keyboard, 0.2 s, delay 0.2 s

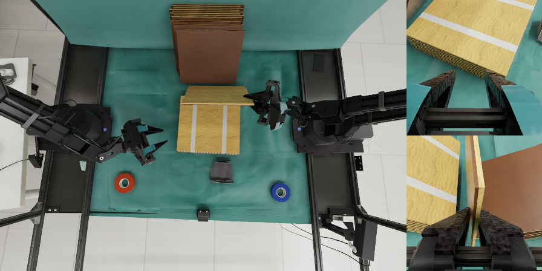R 171 663 255, -87 34 36, 5 -66 75, 7. L -129 681 115, 79 50 34, 39 2 -92, 37. Camera 794, 2 98 17, 100 -2 0

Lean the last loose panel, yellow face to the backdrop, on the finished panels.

R> d1 r6 w15 k6 j1 x7
